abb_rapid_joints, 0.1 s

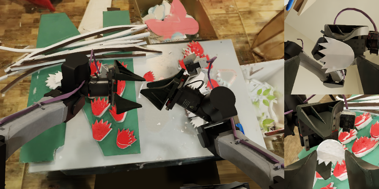R joints 13 84 26 60 -42 37, 325 -75 187, 58 81 4, 68 -46 -58, 42. L joints -25 108 59 22 59 -103, 320 -47 169, 5 -97 -23, 61 -15 78, 87. Camera 105 -42 700, 36 -2 -93, -7 -100 0
T_ROB_R: MoveAbsJ [12.9,83.9,26.5,60.0,-41.6,36.9], vmax, fine, tool0;
T_ROB_R: g_MoveTo 42.1;
T_ROB_L: MoveAbsJ [-24.7,108.2,58.6,22.4,59.3,-103.0], vmax, fine, tool0;
T_ROB_L: g_MoveTo 86.6;

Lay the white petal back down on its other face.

T_ROB_R: MoveAbsJ [13.0,83.9,26.3,60.2,-41.5,37.1], vmax, fine, tool0;
T_ROB_R: g_MoveTo 38.9;
T_ROB_L: MoveAbsJ [-24.7,109.0,60.4,23.0,58.5,-103.7], vmax, fine, tool0;
T_ROB_L: g_MoveTo 87.0;
